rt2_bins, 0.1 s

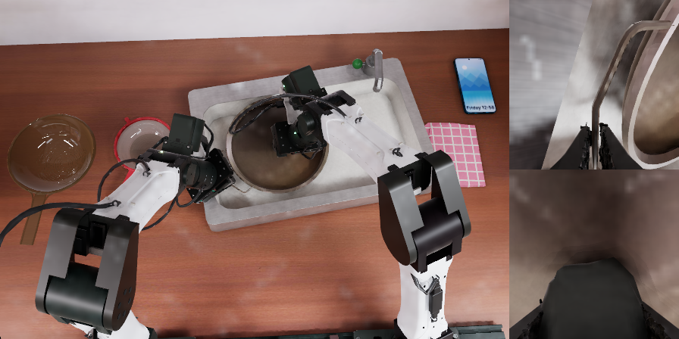R 424 -48 51, 20 25 -95, 22 -95 -20, 47. L 346 82 50, 20 -50 -85, 42 -74 53, 4. Camera 19 34 909, 38 -1 -93, -4 -100 -1

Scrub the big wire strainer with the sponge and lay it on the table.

0 130 125 129 128 127 128 239 128 128 128 128 128 128 255
